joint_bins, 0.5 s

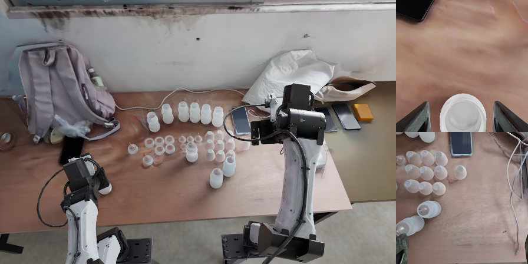R joints -13 76 99 -85 -5 -12, 267 -276 325, 48 -2 -88, 0 -100 2, 98. L joints 23 51 30 -28 0 0, 242 333 118, 60 26 -76, 39 -92 0, 53. Camera -116 -43 933, 55 -2 -83, -5 -100 -1

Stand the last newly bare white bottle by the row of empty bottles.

128 128 128 128 128 128 255 127 128 128 127 126 127 91
